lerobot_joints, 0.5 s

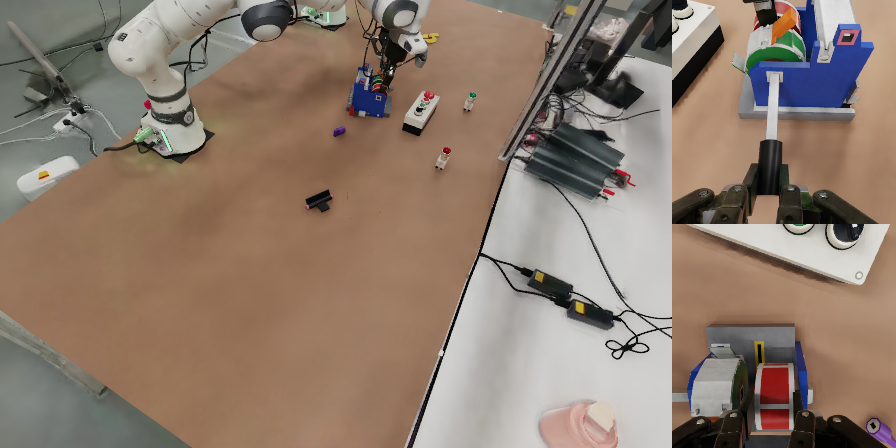R joints 16 55 44 -71 -30 105 39, 495 -21 114, -15 -6 -99, 34 -94 0, 34. L joints -60 15 18 -137 -101 159 123, 424 157 90, 18 -58 -80, -95 -33 2, 20. Camera 859 -1163 863, -24 55 -80, 88 47 6
{"right_j1.pos": 15.6, "right_j2.pos": 54.7, "right_j3.pos": 43.7, "right_j4.pos": -71.3, "right_j5.pos": -30.4, "right_j6.pos": 105.2, "right_j7.pos": 39.5, "right_grip.pos": 39, "left_j1.pos": -60.3, "left_j2.pos": 15.4, "left_j3.pos": 18.3, "left_j4.pos": -137.1, "left_j5.pos": -100.5, "left_j6.pos": 158.6, "left_j7.pos": 123.5, "left_grip.pos": 23}

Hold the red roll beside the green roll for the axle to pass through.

{"right_j1.pos": 15.8, "right_j2.pos": 55.0, "right_j3.pos": 43.8, "right_j4.pos": -70.7, "right_j5.pos": -30.4, "right_j6.pos": 104.7, "right_j7.pos": 39.4, "right_grip.pos": 0, "left_j1.pos": -60.3, "left_j2.pos": 15.4, "left_j3.pos": 18.3, "left_j4.pos": -137.1, "left_j5.pos": -100.5, "left_j6.pos": 158.6, "left_j7.pos": 123.5, "left_grip.pos": 0}
